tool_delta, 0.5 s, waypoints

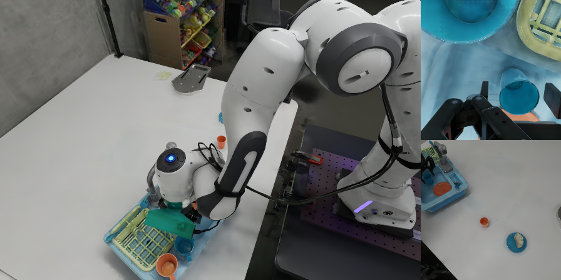R -90 809 337, 0 100 0, -95 0 31, 66. Camera 884, 0 76 65, 100 0 0

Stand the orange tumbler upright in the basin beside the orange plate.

R471490441500500496499
